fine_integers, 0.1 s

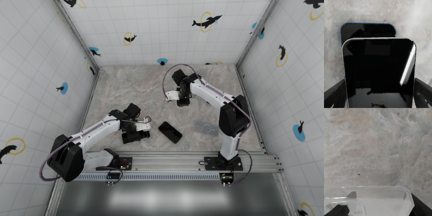R 345 -80 109, 16 12 -98, 98 6 17, 52. L 160 177 49, 1 -19 -98, -95 -30 5, 71. Camera -120 2 852, 49 3 -87, 0 -100 -4
34451,-7972,10851,21007,22642,3129,5152,16000,17689,4939,24102,-17664,1800,7085

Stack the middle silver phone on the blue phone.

32507,-9937,8069,19510,23978,-1413,1128,16428,17489,2046,23913,-18328,1892,5448
